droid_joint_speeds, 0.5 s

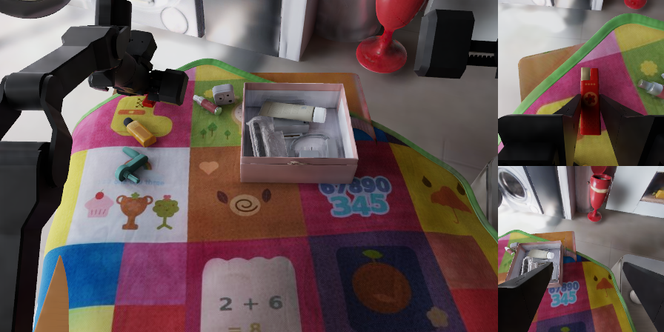R joints -10 70 75 -43 -1 -1, 351 -290 303, 78 -12 -61, -15 -99 0, 86. L joints -4 149 129 -35 8 12, 629 161 33, 56 -18 -81, -31 -95 0, 18. Camera -18 -5 572, 63 -3 -78, -5 -100 0

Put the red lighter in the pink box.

[0.00, 0.00, 0.00, 0.00, 0.00, 0.00, 0.01, 0.00, 0.01, 0.08, -0.08, 0.00, 0.00, 1.00]
